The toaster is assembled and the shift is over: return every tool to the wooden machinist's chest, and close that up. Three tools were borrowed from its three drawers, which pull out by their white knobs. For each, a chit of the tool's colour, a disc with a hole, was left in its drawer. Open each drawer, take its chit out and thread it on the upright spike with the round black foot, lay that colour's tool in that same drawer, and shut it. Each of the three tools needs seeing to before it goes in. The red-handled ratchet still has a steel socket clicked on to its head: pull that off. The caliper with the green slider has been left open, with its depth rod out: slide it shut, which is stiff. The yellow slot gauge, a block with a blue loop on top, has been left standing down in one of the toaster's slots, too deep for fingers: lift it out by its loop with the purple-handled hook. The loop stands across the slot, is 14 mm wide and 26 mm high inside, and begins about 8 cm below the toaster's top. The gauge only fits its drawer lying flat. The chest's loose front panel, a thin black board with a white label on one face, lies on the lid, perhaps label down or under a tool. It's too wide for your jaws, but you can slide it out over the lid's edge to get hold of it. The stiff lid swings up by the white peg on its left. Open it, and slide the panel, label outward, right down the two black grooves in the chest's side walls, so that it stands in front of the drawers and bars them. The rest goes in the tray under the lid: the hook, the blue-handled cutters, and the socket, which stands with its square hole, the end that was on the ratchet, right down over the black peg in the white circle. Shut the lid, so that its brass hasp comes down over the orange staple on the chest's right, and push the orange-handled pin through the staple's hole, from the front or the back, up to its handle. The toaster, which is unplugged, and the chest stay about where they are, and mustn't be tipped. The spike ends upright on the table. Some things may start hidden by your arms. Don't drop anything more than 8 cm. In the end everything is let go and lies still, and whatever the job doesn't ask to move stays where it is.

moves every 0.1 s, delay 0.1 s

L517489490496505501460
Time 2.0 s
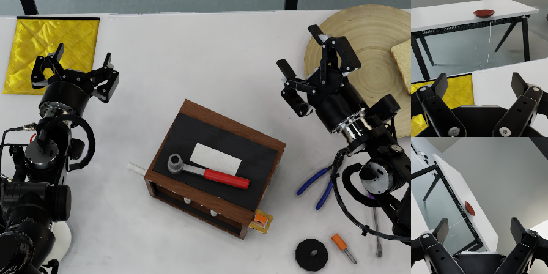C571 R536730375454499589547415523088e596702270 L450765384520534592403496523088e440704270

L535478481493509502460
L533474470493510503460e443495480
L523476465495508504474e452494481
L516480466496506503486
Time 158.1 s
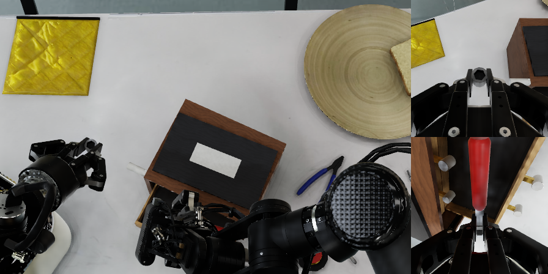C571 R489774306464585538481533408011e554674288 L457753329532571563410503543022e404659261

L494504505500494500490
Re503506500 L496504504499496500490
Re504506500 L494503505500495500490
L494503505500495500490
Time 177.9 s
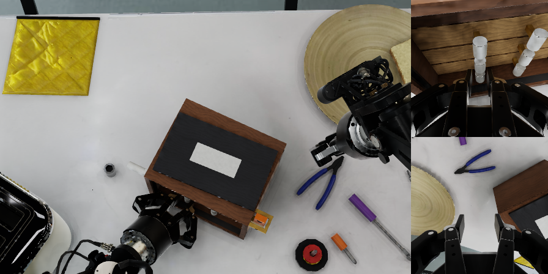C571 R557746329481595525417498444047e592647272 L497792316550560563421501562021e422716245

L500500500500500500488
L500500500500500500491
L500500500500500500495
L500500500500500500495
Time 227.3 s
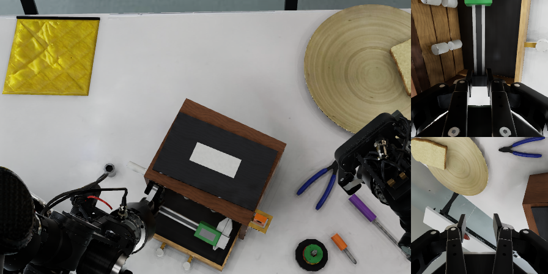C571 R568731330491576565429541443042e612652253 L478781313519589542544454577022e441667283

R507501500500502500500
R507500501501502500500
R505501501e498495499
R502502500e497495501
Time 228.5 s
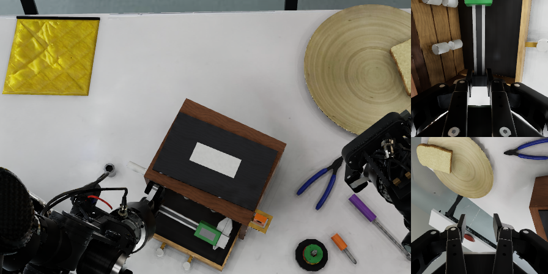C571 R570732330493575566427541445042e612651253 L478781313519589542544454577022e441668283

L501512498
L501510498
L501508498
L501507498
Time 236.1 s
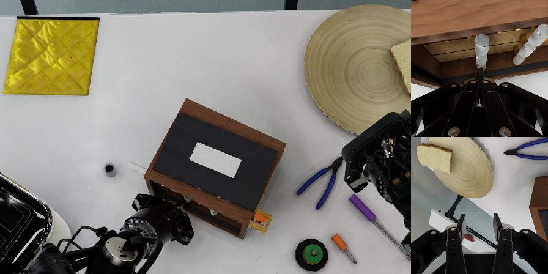C571 R570732330493575565427541445042e612651253 L493791313540577549421502562000e421708257

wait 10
R489504505495504505460 L496496488499499497528
R478508511491508511460 L490493476498497493528
R473509514490509512470 L488497480495494490520
R473511512490509512490 L491500490493493487500
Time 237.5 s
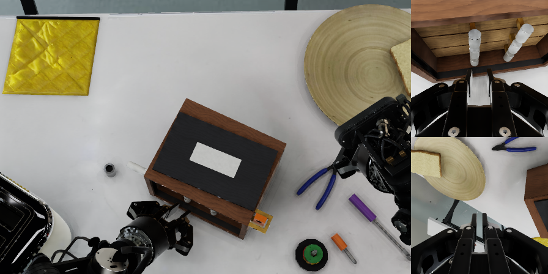C571 R563734333489581558417525449000e607650260 L493788307546574549420512558026e416707253

R472511512490510511500 L496497494494493485500
R472511511489510511500e475498525 L495498493494493486500
R471510511490510511500e475498523 L496497492493493485500
R471509512491510511500 L496495493493493485500
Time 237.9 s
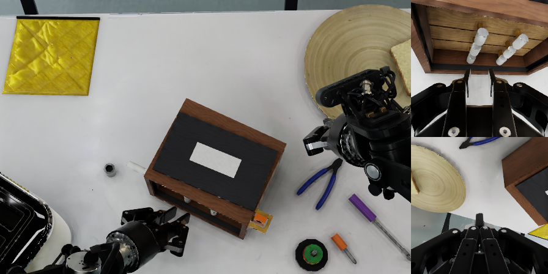C571 R552738335483586548409505459000e599651268 L495785306558566548420533550027e412707248

R471510512490510511500 L495495493494493486500
R471512510490511511500 L496495493494493486500
R470511510490511511500 L497495492494493485500
R471512509490510511500e475507517 L497495492494493485500
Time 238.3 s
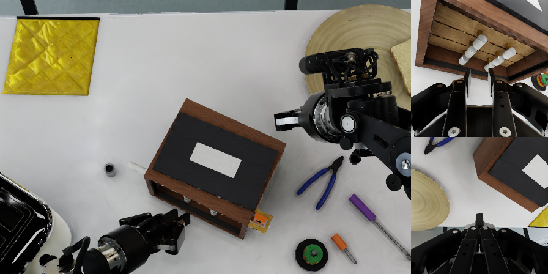C571 R539741340475589538404484476000e590653276 L496779305567554550426555539027e408707242

R472512509490511512500e475508515 L496495491494492485500
R472512509491511511500 L497494491494492485500
R472513508491511511500 L497495490494493485500
R473515507490511511500 L497494490495494485500
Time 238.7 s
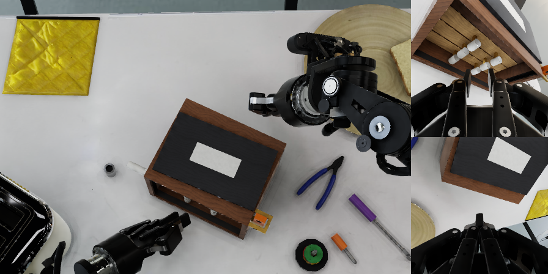C571 R526745343465589531407465496000e581658282 L497774303573540555439574528027e407708236

R475516506490510511500 L496494490495493484500
R477518505490510511500 L496494491494493484500
R483525501491509509500e484521507 L497496491494494486500
R489529498493507507500e487519505 L497496492495496488500
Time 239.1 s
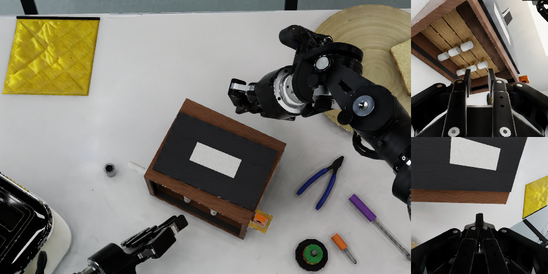C571 R515750346455586525414451516000e574666286 L496768301576525560456588518027e407710230

R494527496495504504500 L498498493496497490500
R497516497497502502500 L498501496498498495500
R499507498 L498498494497497492500
R500502499 L497492494496495486500
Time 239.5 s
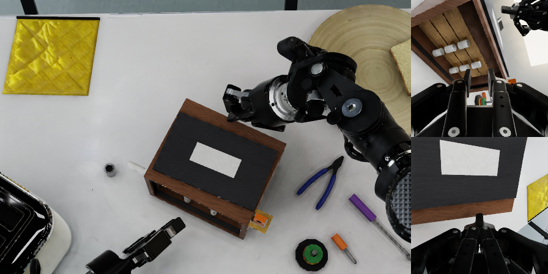C571 R512757345452585522418447523000e571672287 L496765300576517563468594513027e408712226

R500502499 L497494491495494485500
R500502498 L497496491495495487500e508508481
R500502498 L498498491496497490500e508508482
L500500490496497491500
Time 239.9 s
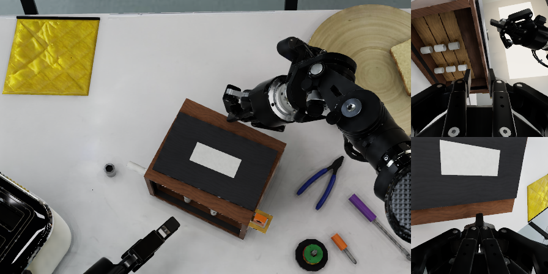C571 R512758345452585522418447523000e570672287 L494760299573504568487599508027e410714221

L500499492497497492500
L500498493498497492500
L500498493497497492500
L500499494497498494500e508505486
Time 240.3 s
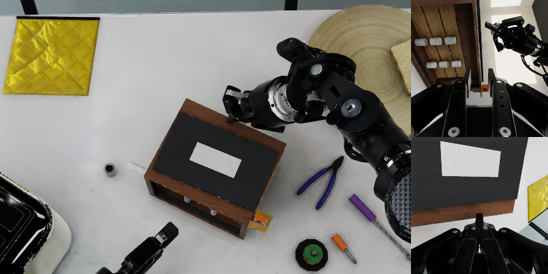C571 R512758345452585522418447523000e570672287 L494758296570497572500600505027e413716216

Re497496500 L500501497e506504489
Re497496500 L501505495
L501503497
L501502497
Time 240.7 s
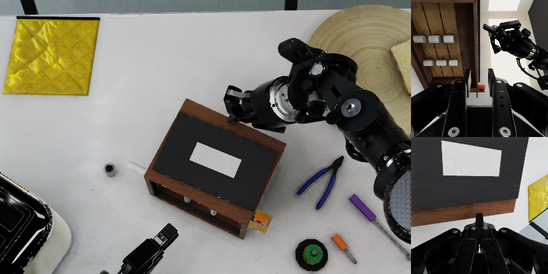C571 R512758345452585522418447524000e570672287 L494757296569495572502600504027e414717214

L501502497
L501501498
hold
hold
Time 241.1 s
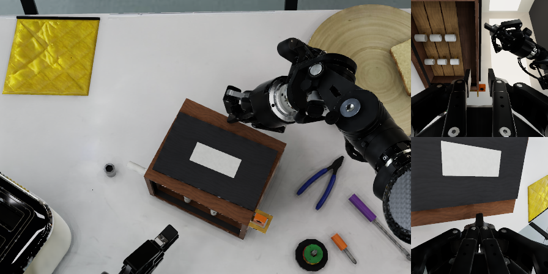C571 R512758345452585522418447524000e570671287 L494758295569496572502600504027e414717214

hold
hold
R499506499
R499513499
R498513493
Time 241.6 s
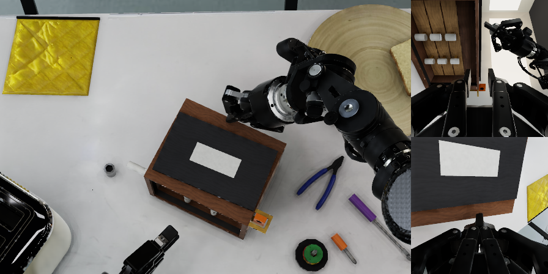C571 R512760345451584522418447523000e570671287 L494758295569496572502600503027e414717214

R496508489
R494502485
R494500484
R493500483
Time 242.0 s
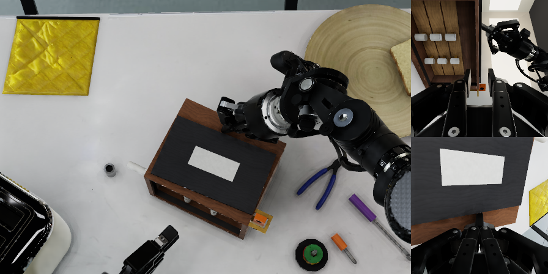C571 R509762339452585522418447524000e571671287 L494758295569496572502600503027e414717214

R494500483
R497500490
R497500491
R497500491
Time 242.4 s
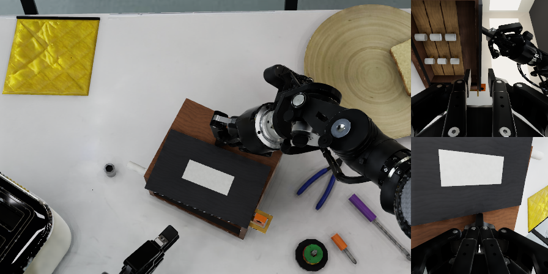C571 R507762335452585522418447524000e572668287 L494758295569496572502600503027e414717214

R496500490
R498500494
R498500495
R498500494
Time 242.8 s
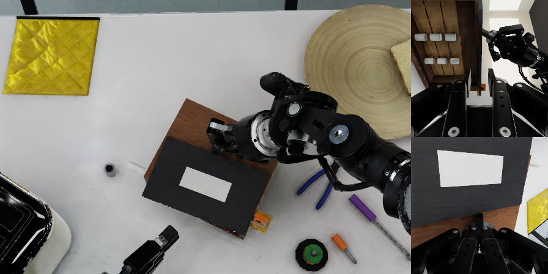C571 R505762332452585522418447523000e573667286 L494758295569496572502600503027e414717214

R497500492
R497500492
R497500493
R498500496
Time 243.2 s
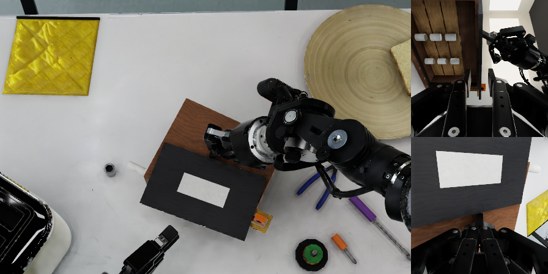C571 R504762329452585522418447523000e573666286 L494758295569496572502600503027e414717214

R500500498
hold
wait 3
R501492502 L508500505500498501500
R502486503 L515500509500496501500
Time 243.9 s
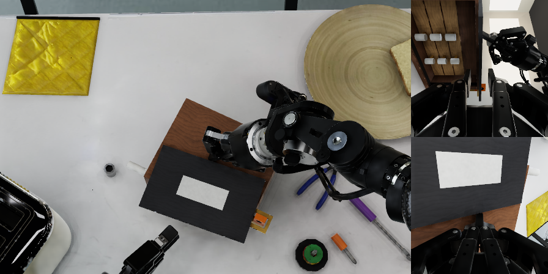C571 R504761328452585521418448524000e574665286 L494759296568497573501600503027e415718214

R501484504 L518497508501496499500
R501487503 L515497507501497499500
R501491502 L510499506e513507494
R501496502 L507499506e512506495
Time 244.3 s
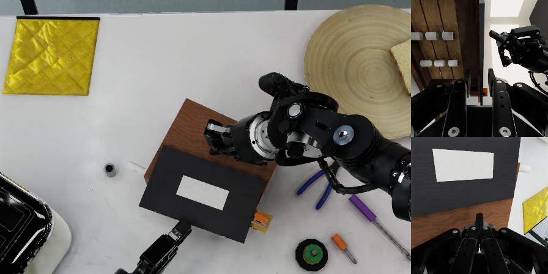C571 R505756330452585522418447524000e574663285 L500758299565496576501600505027e419720214

L506501504
L505500505
L504499507
L504499508
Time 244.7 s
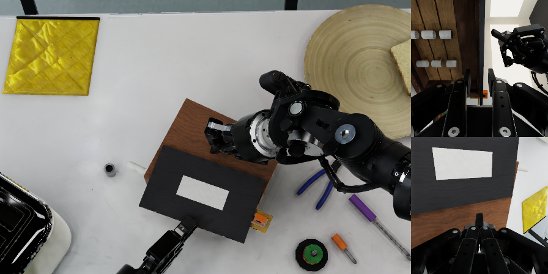C571 R505756330452585522418447523000e574662285 L502758300565497576501600503027e422722213

L504499508
L503499506e507504498
L501499503e506503496
L502501499
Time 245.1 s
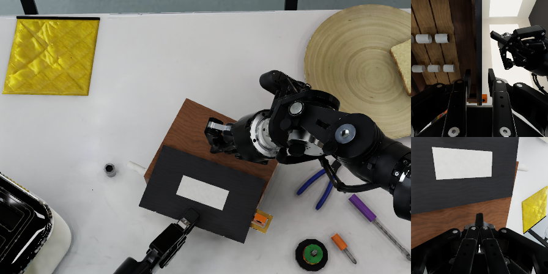C571 R505756330452585522418447523000e574662285 L503758303565496576501600504027e424723214

hold
hold
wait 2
L500500501500499500472
L499500501500499500472
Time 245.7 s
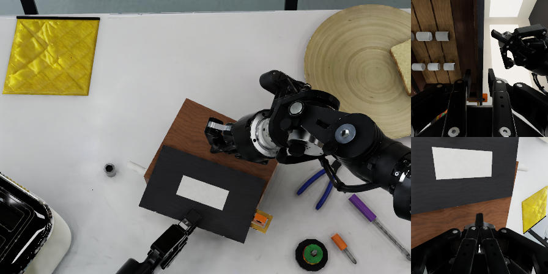C571 R505756330452585522418447523000e574662285 L503758303565496576501600504014e425723213

L500499500500500500485
L500500500500500500495
L500500500500500500495
L500500500500500500495
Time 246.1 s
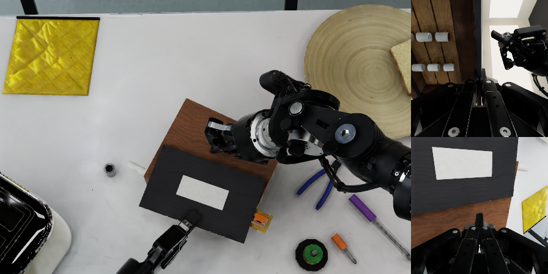C571 R505756330452585522418447523000e576662285 L503758303565496576501600504006e424723213

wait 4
R504491496499500508528 L495489494500502500495
R508482492498500515528 L490478489500503500495
R514481491498501516520 L486470491501509500495
R513481490498501517505 L486467492501515499495
R513483490499501516500 L487465493502515501495
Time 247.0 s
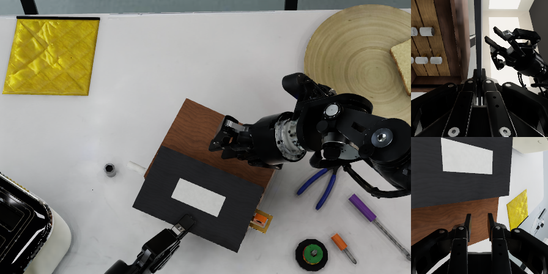C571 R507746326433572519433430524027e586663281 L499747298574495567504600503006e415717212

R513486490501501515500 L490466489502515502495
R509491493501501510500 L494476491502510501495e484486502
R509493492501501509500 L494477491501509501495e486486501
R507489490502500512500 L497472483499512500495
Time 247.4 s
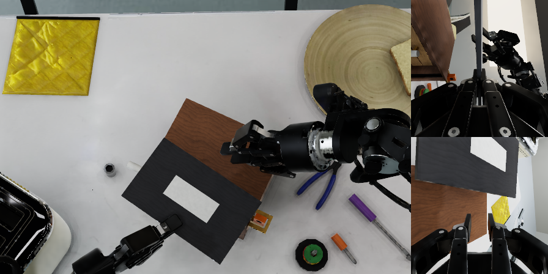C571 R510741323421558520446419523027e596665276 L496736293584495554504600503006e406709215

R509493491501500511500 L496473487501511501495
R508493491503500510500 L495474487501510502495
R508492489504500511500 L495470485500511502495
R508493489503500510500 L495471485500510502495e480468513
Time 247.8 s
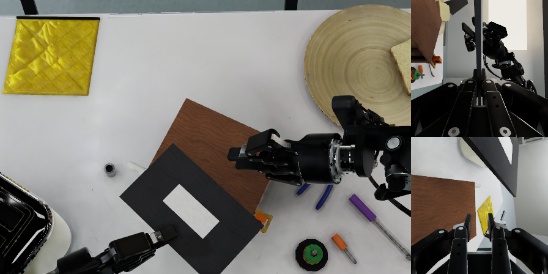C571 R512736319412543521460410518027e602668272 L494724287592496540504600501006e399700217

R507493487503500510500 L494472485501510501495e481465513
R505490485505499511500 L491470484502510501495
R506493487505499509500 L492473485502509500495
R505487481506498511500 L496486492501505500495
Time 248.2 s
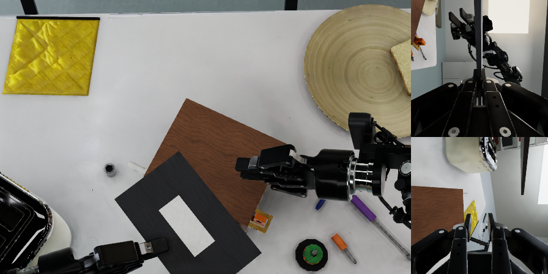C571 R514732313407528522474404511027e608672267 L491713279596496527504600502006e393690220

R504481474507496513500 L498496499e496488506
R503480472506496512500e517515477 L500498500e497490506
R501480473505497510500e516514477 L499496502
R501483475503498509500 L500497501
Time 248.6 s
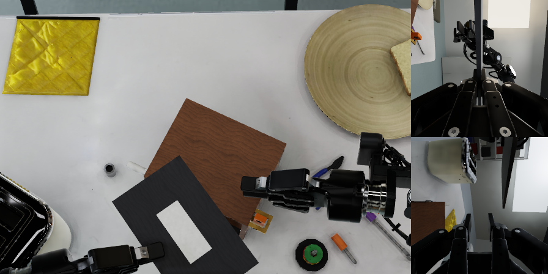C571 R515723304402511518489401501027e612676262 L491713279596496526503600501006e392686221

R501491486501499505500 L501498500
R499493489501499503500
R497491486502498503500e506509488
R497492486502498503500e506511487
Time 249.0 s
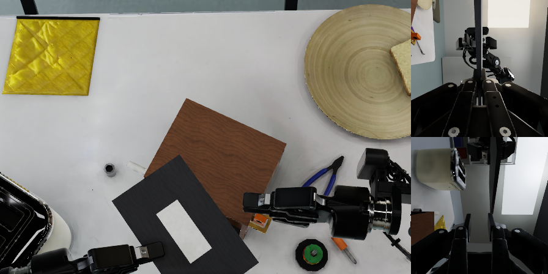C571 R514718296401503515497400497027e615678257 L491712279597496526504600502006e392685222

R498495489500499503500 Le498494504
R498496491500499502500 Le498493504
R499496493 L499498502
R499496494501499502500e503510491
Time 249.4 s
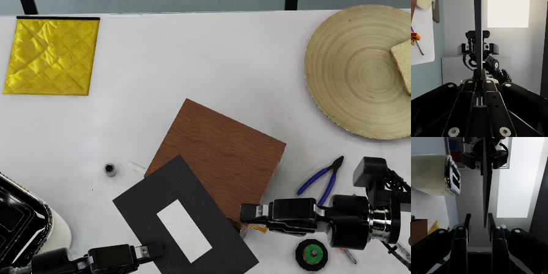C571 R513716292401500513500400497027e617680253 L491712279596496526504600502006e391684222

R499497494e504513490
R499499493499500502500
R498498493500499502500
R499498496
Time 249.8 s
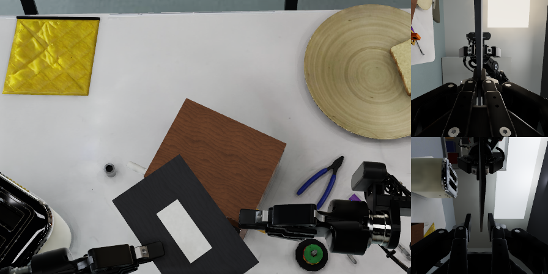C571 R513714290401497512502400496027e618683251 L491712279597496526504600502006e391684223

Re502507494
Re501507494
R500501498
R499501498
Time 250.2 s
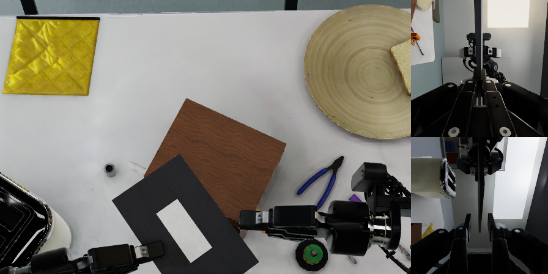C571 R513714290401496512503400495027e618684250 L491712279596496526504600502006e391684223

hold
hold
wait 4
R492500500
R486499501500500499500
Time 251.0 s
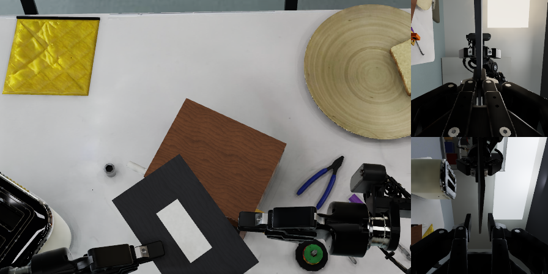C571 R512714290401497512502400495027e618685250 L491712279596496526504600502006e391684223

R485497500
R487497501500500499500
R489498501e498511499
R493498500e499512497
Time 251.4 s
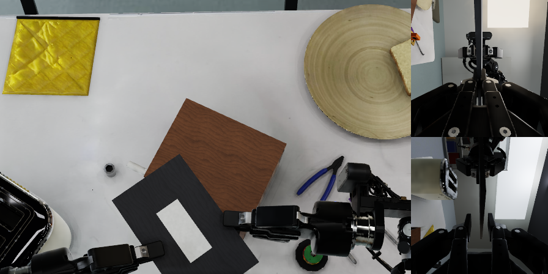C571 R507714290401499512501400495027e617686252 L491712279596496526504600502006e391684223

R495500499
R494500500
R493499501
R492498501
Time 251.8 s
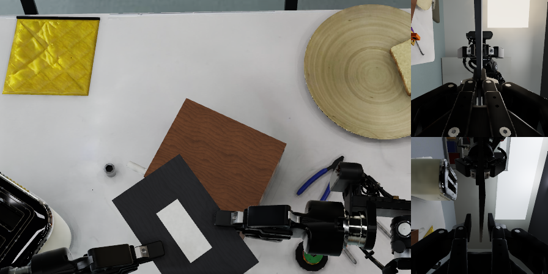C571 R504714290401499513501400496027e616689252 L491712279596496526504600502006e391684223

R495498500
R498499500
Re500505498
Re500505498
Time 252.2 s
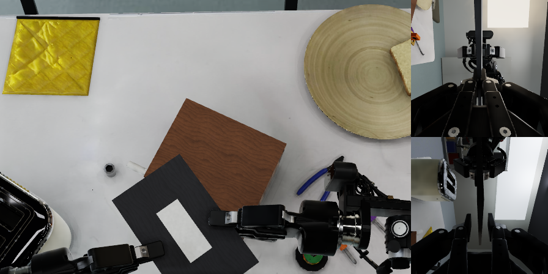C571 R503713290401498512501400495027e616690253 L491712279596496526504600502006e391684223

hold
hold
hold
R500499500500500500473
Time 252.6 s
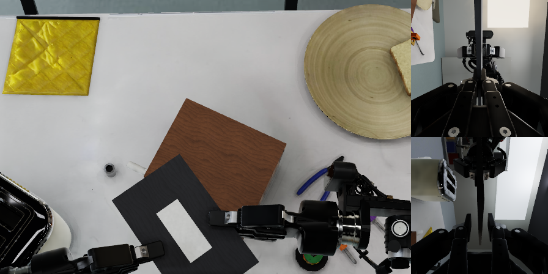C571 R503714290401498512501400496027e615691252 L491712279596496526504600502006e391684223

R500499500500500500473
R500500500500500500484
R500500500500500500495
R500500500499500500495
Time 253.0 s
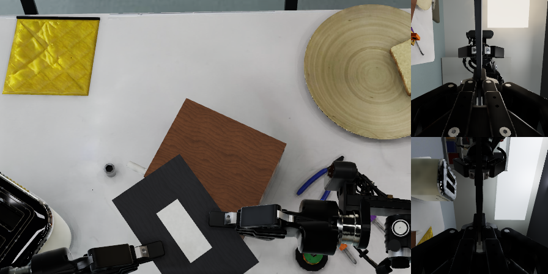C571 R503713290401498512501400495006e615691252 L491712279596496526504600502006e391684223

R500500500500500500495
hold
hold
hold
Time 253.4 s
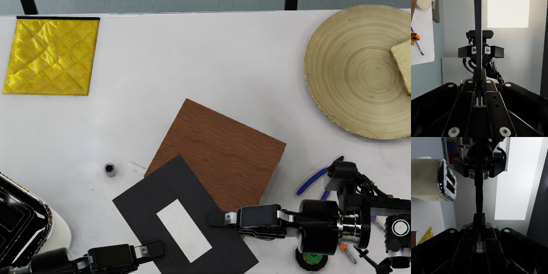C571 R503713290401498512501400496006e615691252 L491712279596496526504600502006e391684223

hold
L500500500500500500523
L500500500500500500523
L500500500500500500516
hold
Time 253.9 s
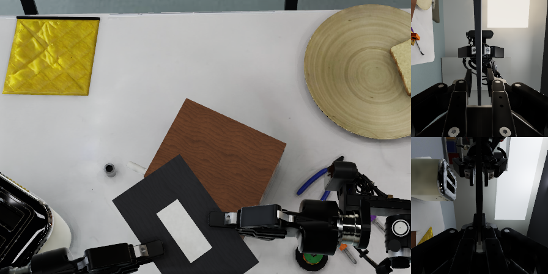C571 R503713290401498512501400496006e615691252 L491712279596496526504600502025e391684223

hold
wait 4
L491500498
L484500496
L483504496
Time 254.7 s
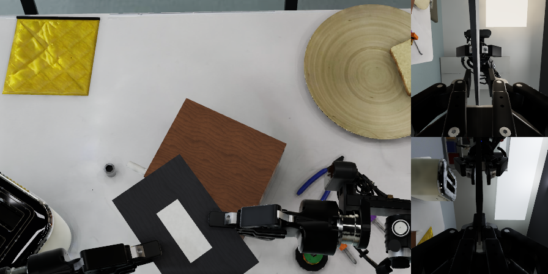C571 R503713290401498512501400496006e615691252 L488711278597495526505600503027e391682222

L490504498
L491503498
L491501498
L491502498
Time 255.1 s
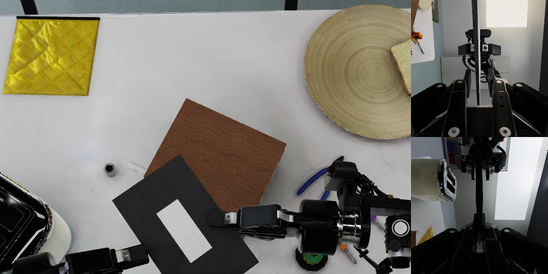C571 R503713290401498512501400496006e615691252 L484711277597495526504600502027e390680221

L492502498
L492503498
L492502499
L492502499
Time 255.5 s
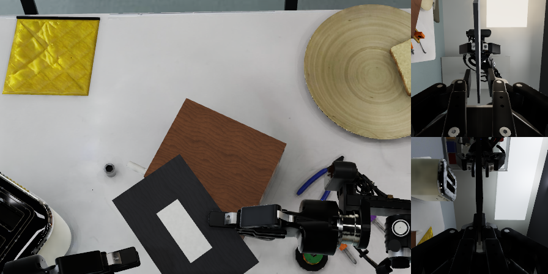C571 R503713290401498512501400496006e615691252 L482711276597495526504600502027e390678220

L495502499
L497502499
hold
L499502499
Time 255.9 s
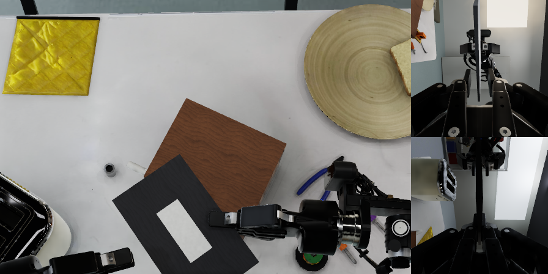C571 R503713290401498512501400496006e615691252 L480711276597495526504600502027e390677219

hold
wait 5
R500502500505498495495 L500500500500500500505
R500504499510497490495 L500500500500500500505
R500503500513496489495
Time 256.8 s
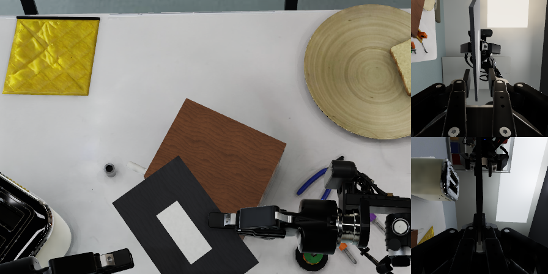C571 R502715290401503511496400491006e615690253 L480712276596496526504600502029e390677219

R501503501513496489495
R501503501513496488495 L503505503506502505500
R501502500513495488495 L505509506511505511500
R502502500513495489495 L505509510513505512500
